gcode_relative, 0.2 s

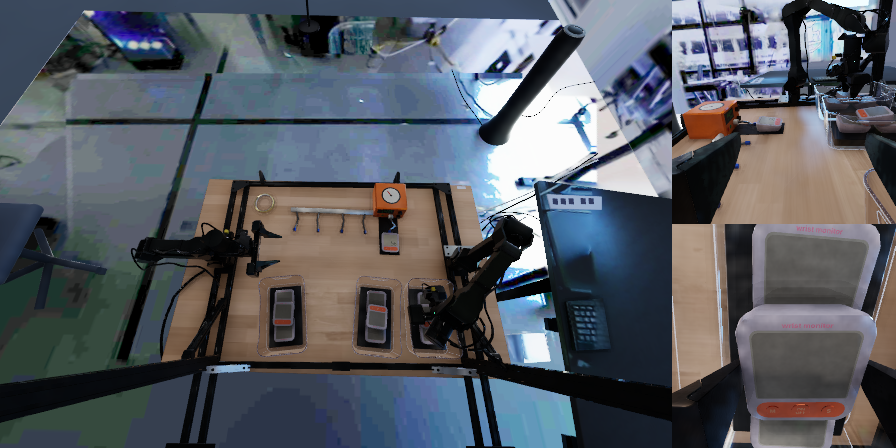R -201 -310 72, 0 -1 -100, 5 -100 1, 70. L -1 218 185, 1 -100 0, -100 -1 -6, 80. Camera -275 24 1013, 41 0 -91, 1 -100 1

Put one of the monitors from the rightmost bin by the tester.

T1 G91 G1 X-0.2 Y0.3 Z25.7 A0.0 B0.0 C0.0 S55.8
